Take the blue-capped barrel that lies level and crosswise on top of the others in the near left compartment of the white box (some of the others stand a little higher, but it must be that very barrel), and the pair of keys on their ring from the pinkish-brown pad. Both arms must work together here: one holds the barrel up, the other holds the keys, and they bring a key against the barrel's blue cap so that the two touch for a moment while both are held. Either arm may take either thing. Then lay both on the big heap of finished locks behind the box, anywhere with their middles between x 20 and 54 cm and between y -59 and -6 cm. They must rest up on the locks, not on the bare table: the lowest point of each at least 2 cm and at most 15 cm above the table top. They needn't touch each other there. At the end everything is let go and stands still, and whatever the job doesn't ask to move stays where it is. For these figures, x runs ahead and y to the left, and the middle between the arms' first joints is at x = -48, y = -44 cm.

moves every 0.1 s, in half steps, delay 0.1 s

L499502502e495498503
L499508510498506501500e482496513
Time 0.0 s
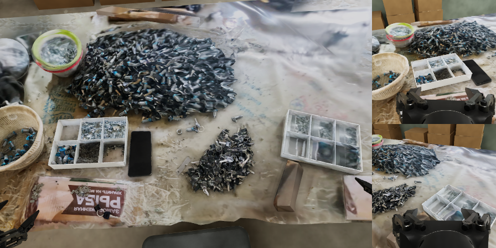C562 R619676310459557571587503549090e630643167 L397676287523558578596500472090e413643149

L498518522493512504500e460492530
L494528534490516505500e443486546
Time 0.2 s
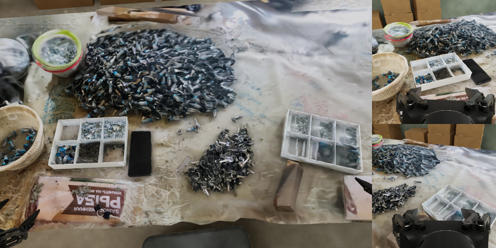C562 R619676310459557571587503549090e630643167 L397677289525559577595500469090e410643151

L494536542488520507500e433482560
L494544548485524508500e423478578
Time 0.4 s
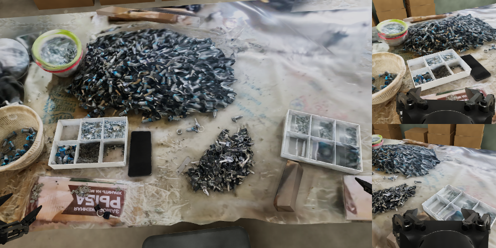C562 R619676310459557571587503549090e630643167 L397680293528563573593501463090e404641156

L495550555482528511500e421474594
L495558561479530515500e420468612
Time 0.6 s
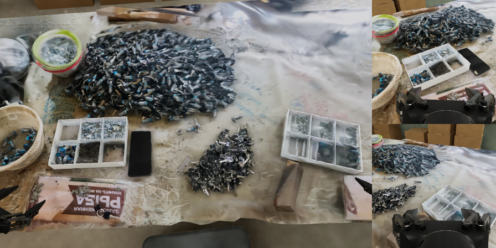C562 R619676310459557571587503549090e630643167 L397684298533568566589502454090e396639165

L498562566477532516500e424464626
L497564568474532517500e433462639
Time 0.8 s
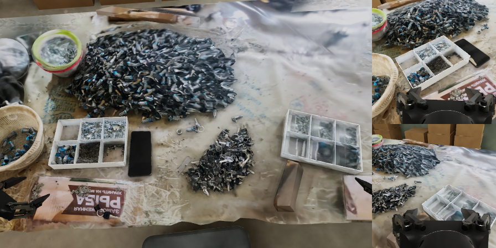C562 R619676310459557571587503549090e630643167 L397690304536574557583503444090e388636177

L496562570473532521500e446460649
L496558570474534526500e461458655
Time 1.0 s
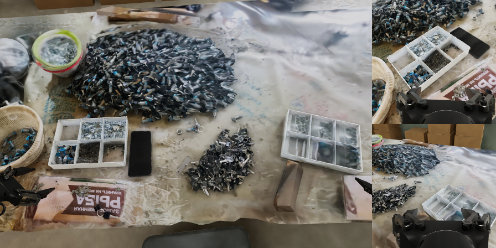C562 R619676310459557571587503549090e630643167 L397697311536582545575503434090e382632191

L497552568473534528500e475458657
L498548566475532528500e493462654
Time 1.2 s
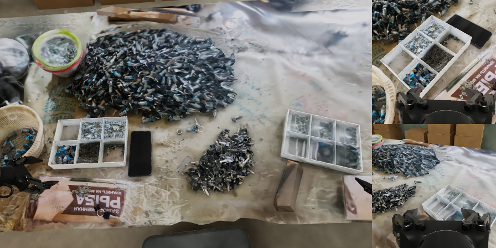C562 R619676310459557571587503549090e630643167 L397702318533589532566503425090e378627207

L494538565477530529500e507460648
L494528563479528529500e520462639
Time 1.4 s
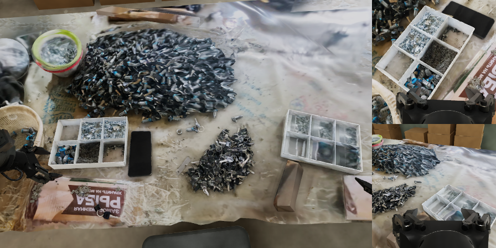C562 R619676310459557571587503549090e630643167 L397707325526594521556503417090e378623223

L495518561481524530500e530466627
L497510555483522529500e534472612
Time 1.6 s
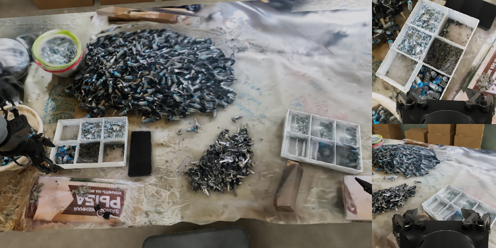C562 R619676310459557571587503549090e630643167 L397709332518598511547502412090e380620237

L496504549486518525500e535476594
L499502539490514520500e533482574
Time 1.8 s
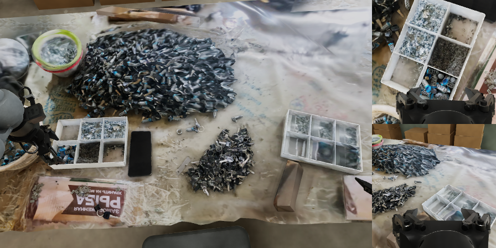C562 R619676310459557571587503549090e630643167 L397710337509600505540501408090e383617248

L498502529492510514500e526488553
L497500516495506509500e516492532
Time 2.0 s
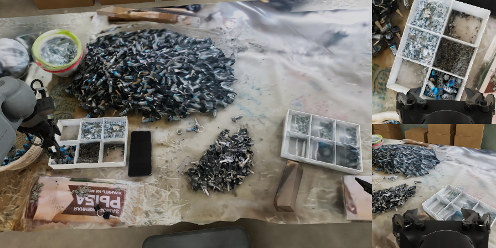C562 R619676310459557571587503549090e630643167 L397710341502600502535501406090e386615255

L496502505e507498512
hold
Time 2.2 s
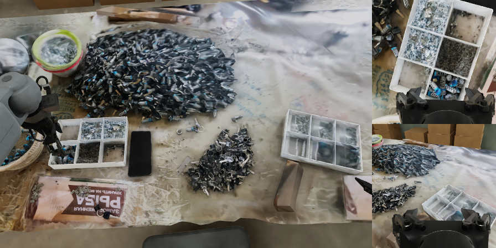C562 R619676310459557571587503549090e630643167 L397710342500600500533500406090e388614258

hold
hold
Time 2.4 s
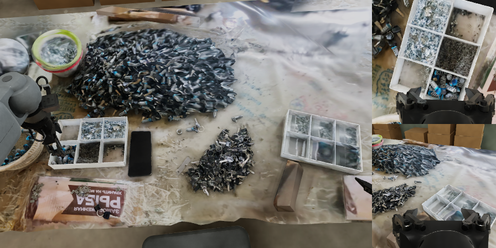C562 R619676310459557571587503549090e630643167 L397710342499600500533500406090e388614258

hold
R499500504e503498503
R494500513501498498500e512496510
R486502525501494496500e525490522
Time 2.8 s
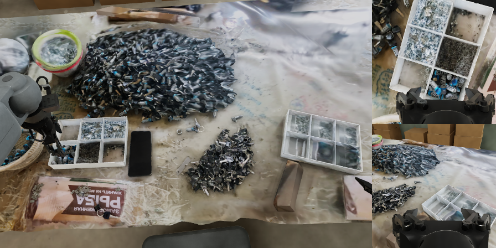C562 R619676311459557571587502548090e631643167 L397710342499600500533500406090e388614258

R476502539502490494500e538484536
R466504553502488492500e548478549
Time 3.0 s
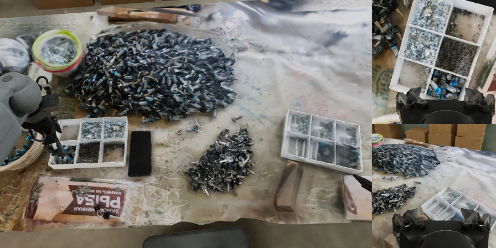C562 R618676314458557571586501550090e633642170 L397710342499600500533500406090e388614258

R454504564502486492500e556472564
R440508570502484492500e561470578
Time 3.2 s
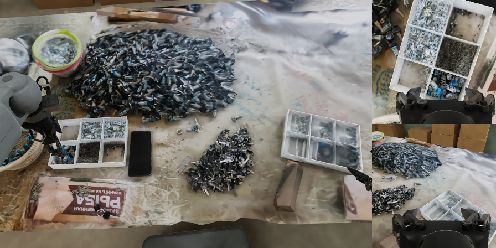C562 R615676319458557570585498553090e638639175 L397710342499600500533500406090e388614258

R426512576503480490500e563468591
R408516580503478490500e564466608
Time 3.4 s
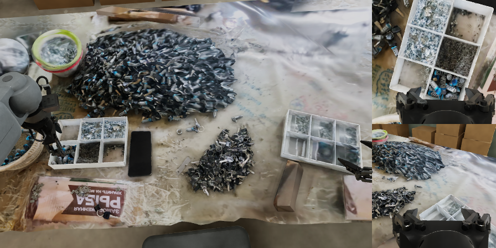C562 R609677327456557569582494557090e644637182 L397710342499600500533500406090e388614258

R391520581503476490500e560466624
R372526575504476493500e552468636
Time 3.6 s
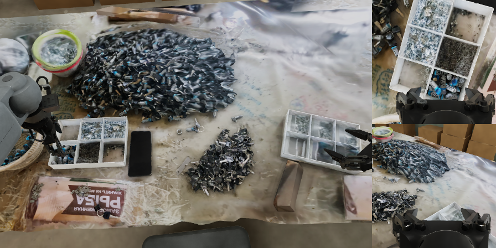C562 R601678335454558567578491562090e650633193 L397710342499600500533500406090e388614258

R355532570504474495500e542470650
R339540560501472496500e530474661
